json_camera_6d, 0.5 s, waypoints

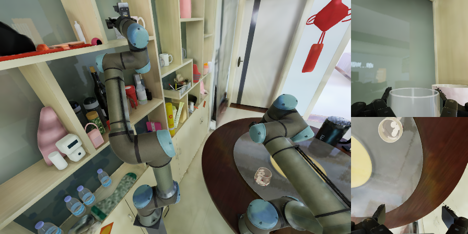R 516 90 849, 15 50 86, -98 -3 18, 88. L -297 -498 710, -51 -63 58, 86 -34 38, 68. Camera 996, -9 -83 -55
{"right": {"position": [0.516, 0.090, 0.849], "rotation": [-0.119, 0.867, -0.483, -0.982, -0.032, 0.185], "gripper": 0.088}, "left": {"position": [-0.297, -0.498, 0.710], "rotation": [0.044, -0.694, -0.718, 0.859, -0.340, 0.382], "gripper": 0.068}}

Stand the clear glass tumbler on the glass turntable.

{"right": {"position": [0.516, 0.090, 0.849], "rotation": [-0.119, 0.868, -0.483, -0.982, -0.032, 0.185], "gripper": 0.088}, "left": {"position": [-0.296, -0.503, 0.702], "rotation": [0.062, -0.675, -0.735, 0.860, -0.338, 0.383], "gripper": 0.028}}
